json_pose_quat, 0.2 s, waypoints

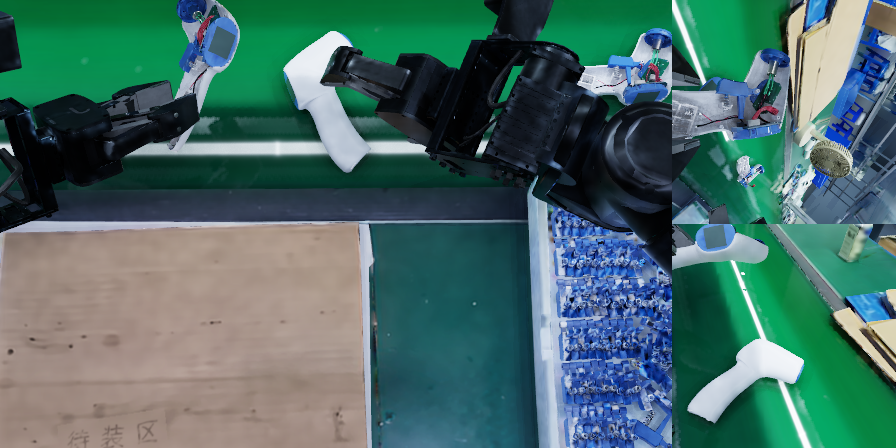R 518 -45 128, 43 54 -72, -19 -73 -66, 107. L 526 135 108, 52 -78 -34, -58 -62 54, 41. Camera 145 -5 841, 33 -2 -94, -1 -100 1
{"right": {"position": [0.518, -0.045, 0.128], "rotation": [0.330, -0.913, 0.166, -0.174], "gripper": 0.107}, "left": {"position": [0.526, 0.135, 0.108], "rotation": [0.410, 0.804, -0.152, 0.404], "gripper": 0.041}}

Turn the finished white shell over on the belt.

{"right": {"position": [0.515, -0.044, 0.111], "rotation": [0.300, -0.926, 0.115, -0.199]}, "left": {"position": [0.537, 0.153, 0.093], "rotation": [0.343, 0.832, -0.190, 0.392], "gripper": 0.021}}
